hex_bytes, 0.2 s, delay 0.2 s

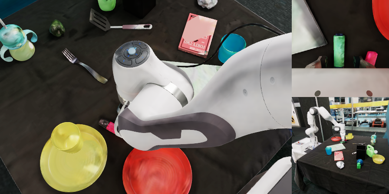R -31 660 285, 0 100 0, -40 0 -92, 54. Camera 696, -1 89 45, 100 1 0

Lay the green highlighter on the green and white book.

7FD802843800800800546
